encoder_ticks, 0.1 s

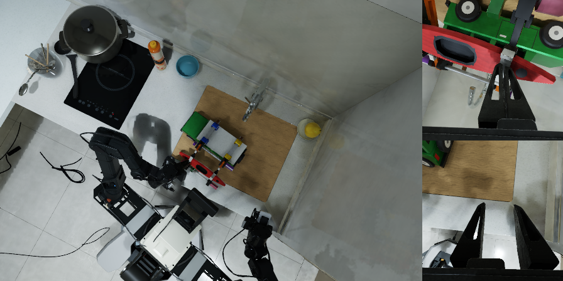R joints 50 59 -40 -1 -34 2, 297 -202 202, 67 25 -70, 34 -94 -1, 30. L joints -66 77 -18 -43 53 153, 261 150 140, 75 -22 -63, 3 95 -30, 0. Camera 237 8 1458, 12 10 -99, 65 -76 1
2616,2714,1598,2035,1665,2068,30,1295,2921,1847,1559,2646,3786,0

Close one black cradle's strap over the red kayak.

2616,2714,1598,2035,1665,2068,31,1278,2892,1787,1730,2654,3717,0
